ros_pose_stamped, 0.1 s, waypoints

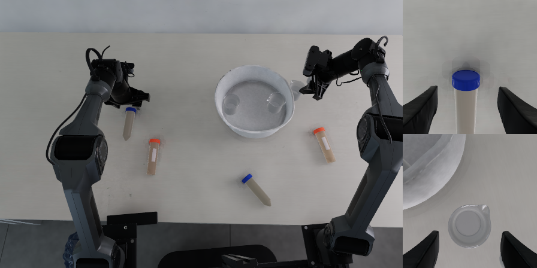R 477 -315 104, 19 40 -90, 92 -38 2, 60. L 462 256 68, 4 -1 -100, -17 -98 1, 61. Camera 4 37 959, 35 -1 -94, -7 -100 -2
right_pose: {position: {x: 0.4768, y: -0.3154, z: 0.1041}, orientation: {x: -0.809, y: -0.543, z: -0.194, w: 0.118}}
right_gripper: {position: 0.0604}
left_pose: {position: {x: 0.4624, y: 0.2565, z: 0.0676}, orientation: {x: 0.996, y: -0.087, z: 0.022, w: 0.005}}
left_gripper: {position: 0.0614}

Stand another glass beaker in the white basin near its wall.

right_pose: {position: {x: 0.4782, y: -0.3182, z: 0.1045}, orientation: {x: -0.807, y: -0.544, z: -0.198, w: 0.112}}
right_gripper: {position: 0.0599}
left_pose: {position: {x: 0.4627, y: 0.2589, z: 0.0662}, orientation: {x: 0.996, y: -0.088, z: 0.017, w: 0.002}}
left_gripper: {position: 0.0609}
